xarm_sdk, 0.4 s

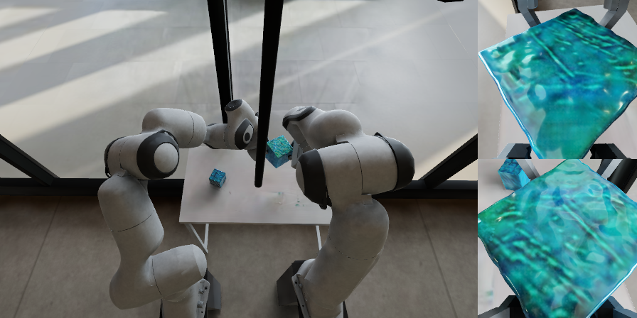R 489 -211 167, 13 44 -89, 97 -25 1, 40. L 522 -107 171, -9 -46 -88, -97 22 -2, 39. Camera -102 21 1132, 51 0 -86, -5 -100 -3
right.set_servo_cartesian([488.8, -210.5, 167.1, 179.1, -27.4, 76.2])
right.set_gripper_position(437)
left.set_servo_cartesian([522.3, -106.8, 171.1, -178.7, -28.2, -103.4])
left.set_gripper_position(422)

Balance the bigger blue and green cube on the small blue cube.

right.set_servo_cartesian([463.3, -78.3, 177.4, 180.0, -27.9, 76.0])
left.set_servo_cartesian([485.2, 15.3, 177.7, -179.8, -28.3, -103.9])
left.set_gripper_position(441)
